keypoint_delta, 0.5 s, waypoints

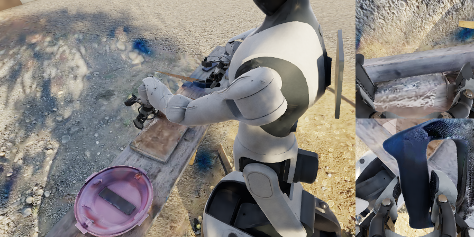R 187 715 1096, -52 77 -37, -27 26 93, 41. L -176 829 918, -20 97 14, 58 0 82, 119. Camera 849, 0 66 75, 100 0 0

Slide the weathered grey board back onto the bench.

R546533507498528563518500489 L510490497522504490518504482
